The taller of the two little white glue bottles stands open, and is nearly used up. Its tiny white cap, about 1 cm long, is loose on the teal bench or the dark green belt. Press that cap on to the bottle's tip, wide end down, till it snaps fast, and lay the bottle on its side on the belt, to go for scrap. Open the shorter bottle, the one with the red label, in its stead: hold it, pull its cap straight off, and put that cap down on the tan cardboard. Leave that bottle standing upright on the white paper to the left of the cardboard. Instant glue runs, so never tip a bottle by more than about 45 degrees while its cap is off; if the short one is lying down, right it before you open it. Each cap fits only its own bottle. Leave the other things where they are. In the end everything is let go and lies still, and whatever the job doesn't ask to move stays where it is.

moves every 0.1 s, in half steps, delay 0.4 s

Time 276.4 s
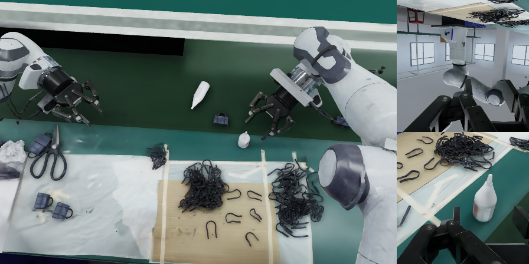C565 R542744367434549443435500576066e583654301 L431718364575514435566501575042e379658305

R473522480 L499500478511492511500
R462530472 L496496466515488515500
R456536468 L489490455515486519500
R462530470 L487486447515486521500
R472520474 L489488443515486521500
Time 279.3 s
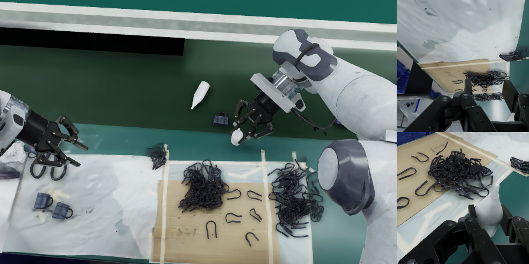C565 R525737357436549441431498573032e576639298 L426718335563575480527503596042e404591258

R427476480498498496490 L512482497509490510500
R423476480 L514482495509490512500
R413474479498498496490 L514484495509490512500
R431476484 L516484499509492510500
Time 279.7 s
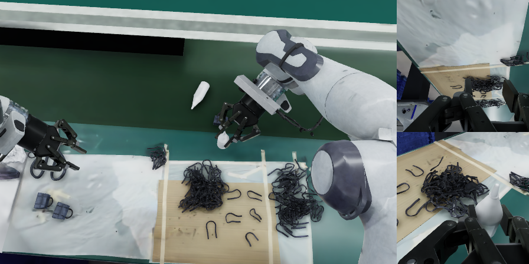C565 R514735353438549439429498571032e572635296 L425717333559579483524503597042e411589253

R427478482 L518484499507492510500
R423478482498498496490 L518482499507492512500
R413478479 L520484497507490514500
R429480486 L520484501507492510500
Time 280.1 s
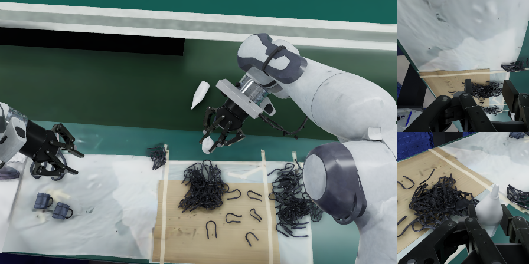C565 R503734349440550438427498569032e568632296 L424717330555583487519503598042e419588249

R425480484498498496490 L522484499507490512500
R421480484 L522484499505488512500
R411478481498498498490 L522484499505488514500
R427480488 L522484503505490512500
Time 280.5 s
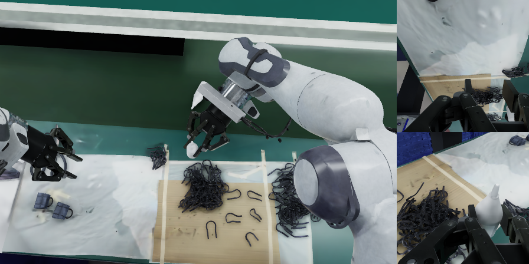C565 R494733345441550436426498567032e564631295 L424717327551586490517502599042e425588245

R423480486498498496490 L522486501505490512500
R419480487 L522486499505488512500
R409480483498498498490 L524488497505486514500
R425482490 L524488501505488512500
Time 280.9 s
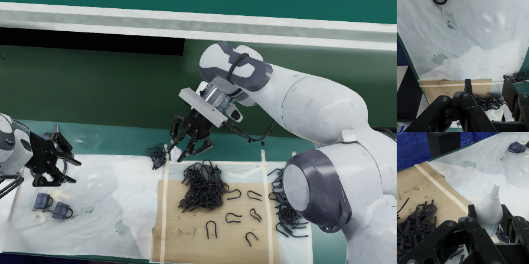C565 R483733341443550435425498566032e560631294 L423717324545589493513502599042e432588240

R421484488 L526488501505490512500
R415486491498498498490 L526490501505490512500
R405486489 L526492501505488514500
R420486495 L526490505505490510500
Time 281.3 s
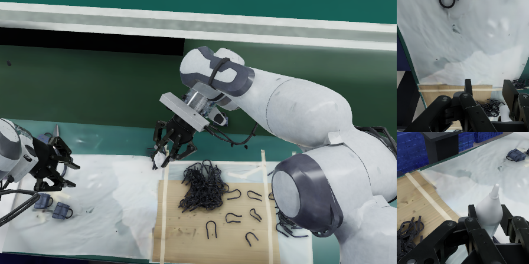C565 R472732337444550434423499564032e555631293 L423718322540592495508502600042e438589235

R414490497496500500490 L530494506503490512500
R408492497496498500490 L533498510503490512500
R398492496 L535504512503488512500
R412494503 L535500514505490510500
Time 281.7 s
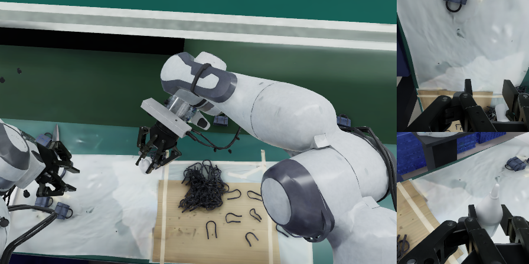C565 R462732332447551433421499562032e550631292 L423718320533594497504502600042e443591230

R410502501496500500490 L535500518505490510500
R406506499494498500490 L535500522505490510500
R398508498 L536502526503488512500
R412508503 L535498524502490508500
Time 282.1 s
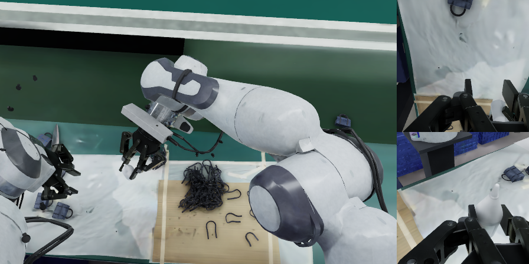C565 R449731327449551431420499559032e545633292 L424720318526597498499502600042e447593227

R426532508496498500490 L538500526502490508500e528514496
R443554511 L536500528503490510500e530514500
R451568517496498500490 L536502530503490512500
R465558518 L532498530502492508500
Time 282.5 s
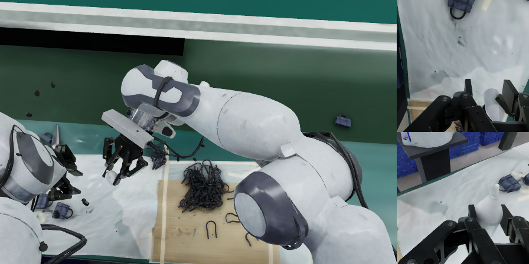C565 R439733324450551430418500558032e539637292 L425722319519598500495501600042e450594226

R475548521 L534498534501490510500
R483538523 L536502538501486514500
R487526525 L541506544499484518500
R489520523 L543508546497484520500
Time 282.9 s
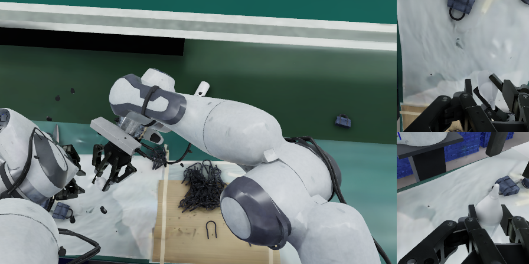C565 R433739322451550429418500557032e535644292 L426724320513599500491501600042e452595226

R489514521 L538510540499490514500
R491508519 L532510536500494508500
R491506517 L528510530
R491504517 L530508526
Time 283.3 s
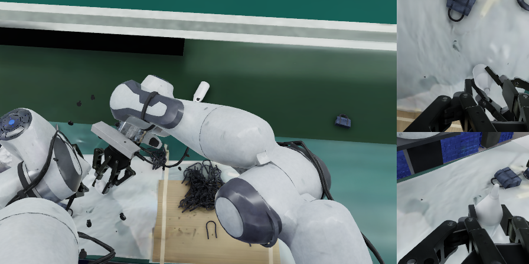C565 R432746322450549428418500557032e534650294 L427727322503600500483500599042e455596228

R491504517 L533510524
R493504516 L537512524500500494500
R491500517 L541514524500500492500
R491494517 L543512524499500490500
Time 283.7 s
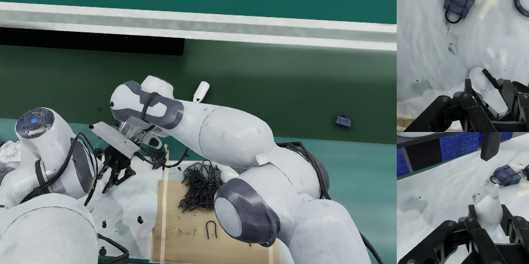C565 R431746323450549428418500557032e533651294 L427730324498600500481499598042e458598230

R493486520 L545508523499500490500
R495482518 L547502523499500490500
R499484514 L547500523499500490500
R500490506 L547498523499502490500
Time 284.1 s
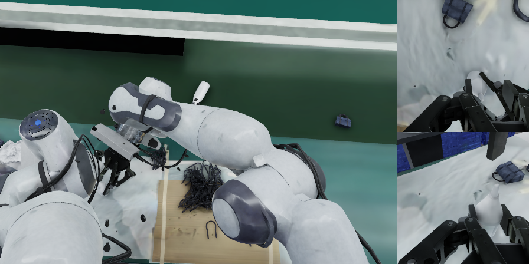C565 R431749322452550428417501556032e532653294 L426732324495600500481499598042e458598232

R502496500 L546496525499502490500
R502500496 L541496524499500490500
R502500496 L529496518500500492500
R502500496 L515498511
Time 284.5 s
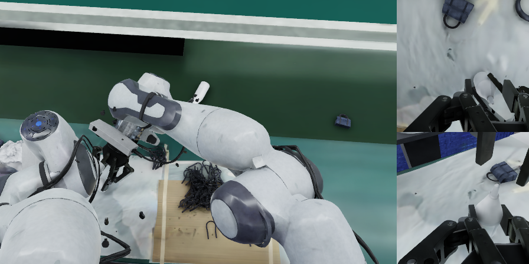C565 R430747325451550428417500556032e532655294 L426733324496600500481499598042e457597234

R502500496 L504500502
R502500496
R502500496 L498500496
R502500496 L496500496
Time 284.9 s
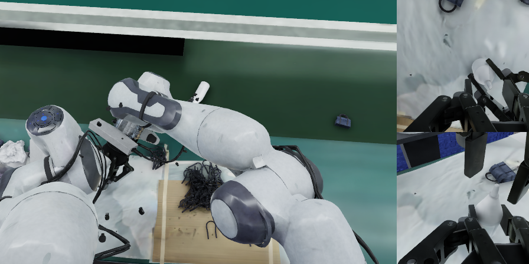C565 R430747325451550428417500556032e532655294 L431733327500600500481500598042e455596235

L496498496
L496498496
L496498496
L496498496
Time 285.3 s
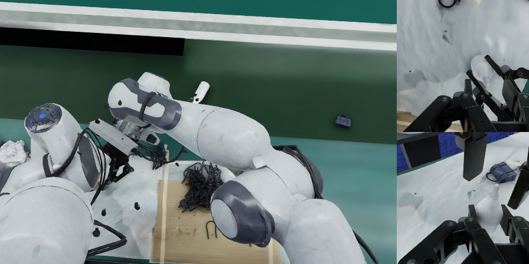C565 R430747325451550428417501556032e532655294 L432733327501600500481501598042e454595237

L496498496
L496498496
L496498496
L496498498
L494500496
L494500496
L496500496
hold
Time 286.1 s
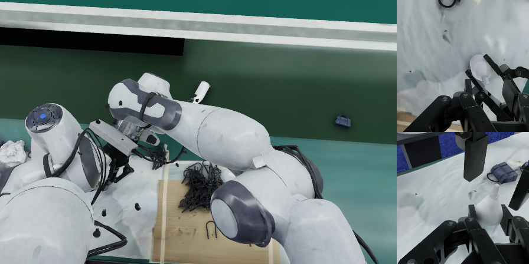C565 R430747325451549428417501556032e532655294 L432733327501600500481501598042e454596236

hold
hold
hold
hold
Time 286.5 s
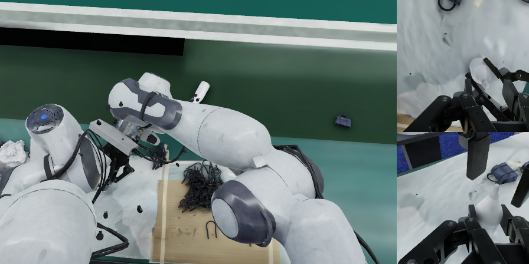C565 R430747325451549428417501556032e532655294 L431733327500600500481500598042e455596236

L502504500
L500508502
L500508502
L500508502
L500508504
L502506504
L502506504
L502504506
L502502506
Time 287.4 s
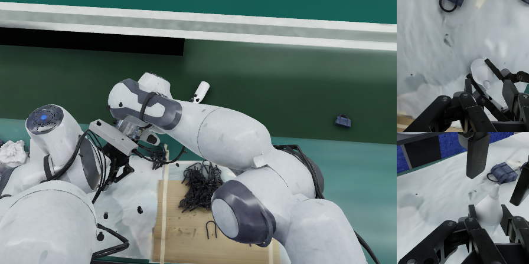C565 R430747325451550428417501556032e532654294 L431733326500600500481500598042e455596236

L504502504
L506502504
L508502504
L506500502
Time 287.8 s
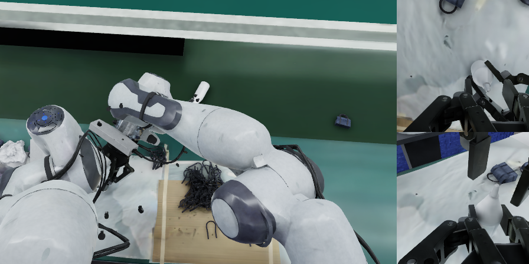C565 R430747325451550428417500556032e532654294 L430733326499600499481500598042e455596236

L506500502
L504498502
L502498502
L500496502
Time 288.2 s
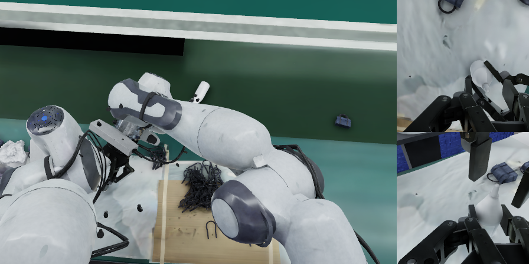C565 R430747325451550428417500556032e532654294 L431734326499600500481500598042e454596237

L500496504
L500496502
hold
hold
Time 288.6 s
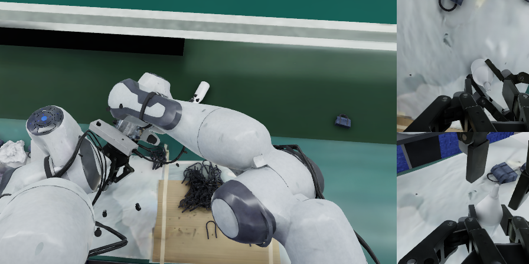C565 R430747325451550428417500556032e532654294 L431734326500600500481500598042e454596237

hold
L498498500500500500460
L500500500500500500460
L500500498500500500460
L500500498500500500475
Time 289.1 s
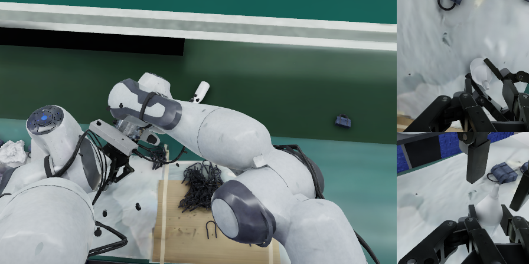C565 R430747325451550428417500556032e532654294 L431734327500600500481500598042e454596237

L500500498500500500491
hold
hold
hold
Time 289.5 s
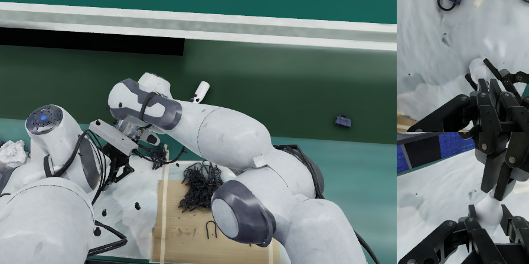C565 R430747325451550428417500556032e532654294 L431734327500600500481500598007e454596237

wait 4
L500490498
L500480500
L500466500
L500456500
L498444500500504506496
L494434502500504508496
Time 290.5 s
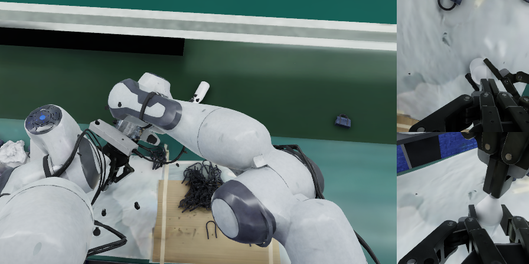C565 R430747325451550428417500556032e532654294 L431733327501600500480500598004e454595237

R500504500 L515448483501504510496
R500506500 L534466466501504510496
R500510500 L553484449503502510496
R500510500 L540494456503498510496
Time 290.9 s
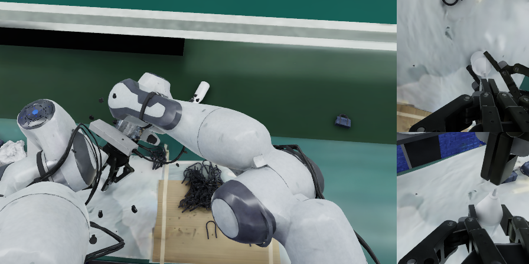C565 R430747325451550428417500556032e532654294 L433727327504600499480501598004e455596231

R500512500 L537500448503496510496
R500516500 L537500446503494510496
R500518500 L547502441502494508496
R500516502 L531500454502494508496e506530428
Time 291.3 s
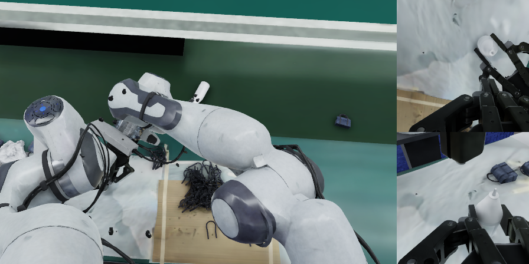C565 R430747325451550428417500556032e532654294 L440722324504600499483501599004e458599222

R498516502 L533502452502496508496
R498516504 L537506450502494508496
R498516504 L549510443502494506496
R498514506 L532508456502494508496
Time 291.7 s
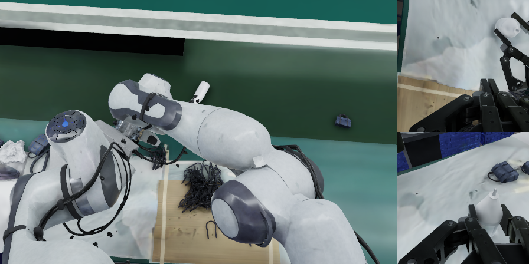C565 R431747324451550428417501556032e532655294 L450723317503600500483501599004e459602212

R498514506 L533514454503496510496
R496514506 L535520454503494510496
R496516506 L545526447503494510496
R496516506 L530522460505494510496
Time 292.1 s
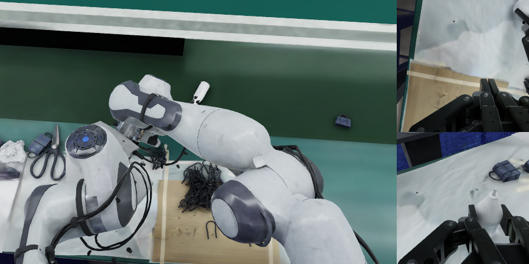C565 R431748324451549428417501556032e532655294 L460723310504600500483501599004e458605203

R496514506 L530526460505496510496
R496512508 L534530460504494508496
R496510508 L542538456504494508496
R496510506 L528530468506494508496
